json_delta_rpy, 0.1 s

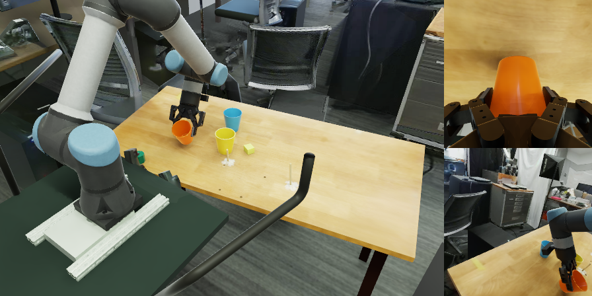R 456 116 68, -52 -14 -84, 26 -97 0, 67. Camera -427 -711 909, 64 47 -61, 59 -81 0

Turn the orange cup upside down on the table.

{"arm": {"position": {"x": 2.5, "y": 2.3, "z": 0.4}, "rotation": {"roll": 0.5, "pitch": -2.1, "yaw": 0.0}, "grip": 0.32}}
